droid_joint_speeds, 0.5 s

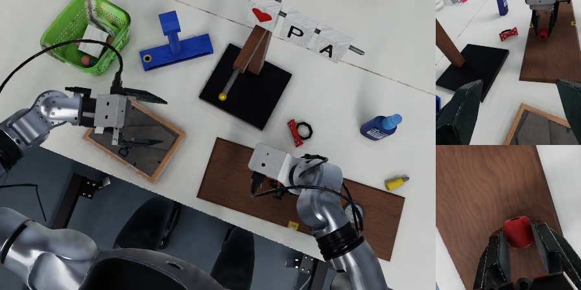R joints -51 -56 47 -13 4 42 69, 264 -107 28, 1 33 -94, 100 -2 1, 24. L joints -31 95 -44 -12 -64 -17 -45, 259 125 138, 31 -87 -37, -95 -27 -16, 64. Camera 133 -37 833, 18 7 -98, 37 -93 0

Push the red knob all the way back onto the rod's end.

[-0.08, -0.31, -0.28, -0.39, -0.03, 0.10, -0.12, 0.84, 0.00, 0.00, 0.00, 0.00, 0.00, 0.00, 0.00, 0.22]
